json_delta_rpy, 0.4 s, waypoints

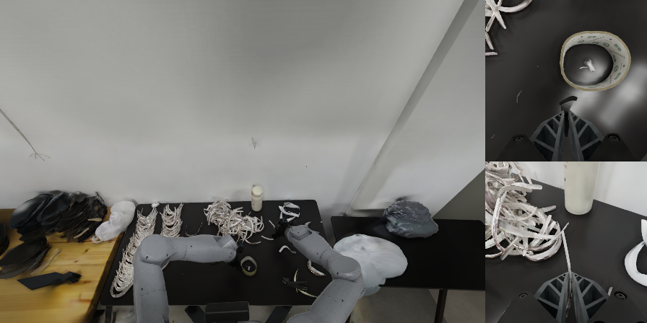R 580 -237 72, 62 38 -69, 52 -86 0, 2. L 380 2 74, 9 -13 -99, -81 -58 0, 4. Camera -71 -44 1277, 71 -2 -71, -5 -100 -2

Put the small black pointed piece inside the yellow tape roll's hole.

{"right": {"position": {"x": -0.2, "y": 0.1, "z": -0.2}, "rotation": {"roll": 0.1, "pitch": 0.1, "yaw": 0.0}, "grip": 0.00}, "left": {"position": {"x": 10.7, "y": -50.5, "z": 3.7}, "rotation": {"roll": 2.3, "pitch": -2.9, "yaw": 12.3}, "grip": 0.00}}
